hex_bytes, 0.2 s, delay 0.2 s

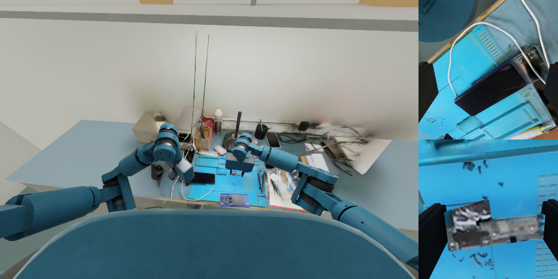R 153 746 417, 0 100 1, 98 0 -19, 59. L -129 606 316, 0 100 0, -72 0 69, 72. Base. Head 0 48. Camera 782, -1 74 68, 100 1 0

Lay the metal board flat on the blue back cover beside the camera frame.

77482A8078028007E43E3800800800800800800017800800800800800
